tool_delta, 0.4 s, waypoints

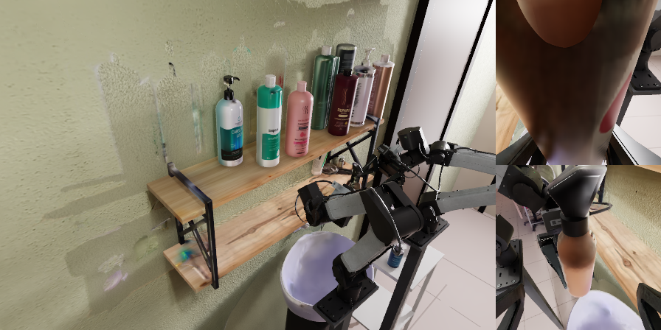R 421 648 926, -89 36 -29, -31 1 95, 98. L 349 747 899, 75 29 60, 62 1 -78, 49. Camera 1325, 0 54 84, 100 -1 0

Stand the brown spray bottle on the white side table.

R500500500500500500500 L501499500499501498457
